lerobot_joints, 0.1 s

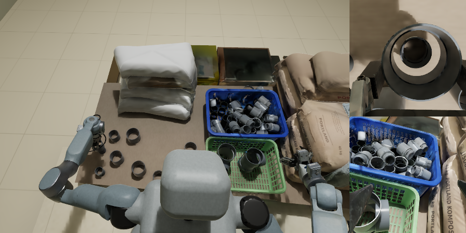R joints -146 52 108 126 55 -18 -24, 326 -521 382, 87 0 -50, 15 -95 26, 101. L joints 31 -22 13 -78 -152 -7 -77, 425 568 93, 0 21 -98, 100 0 0, 70. Camera -91 39 1337, 52 2 -85, 4 -100 0
{"right_j1.pos": -145.5, "right_j2.pos": 51.5, "right_j3.pos": 108.3, "right_j4.pos": 125.6, "right_j5.pos": 55.2, "right_j6.pos": -18.4, "right_j7.pos": -24.2, "right_grip.pos": 100, "left_j1.pos": 31.0, "left_j2.pos": -22.0, "left_j3.pos": 13.2, "left_j4.pos": -77.8, "left_j5.pos": -151.8, "left_j6.pos": -6.7, "left_j7.pos": -77.0, "left_grip.pos": 69}

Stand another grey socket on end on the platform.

{"right_j1.pos": -145.5, "right_j2.pos": 51.5, "right_j3.pos": 108.3, "right_j4.pos": 125.6, "right_j5.pos": 55.2, "right_j6.pos": -18.4, "right_j7.pos": -24.2, "right_grip.pos": 100, "left_j1.pos": 28.6, "left_j2.pos": -24.1, "left_j3.pos": 13.7, "left_j4.pos": -74.1, "left_j5.pos": -149.8, "left_j6.pos": -1.2, "left_j7.pos": -76.9, "left_grip.pos": 29}
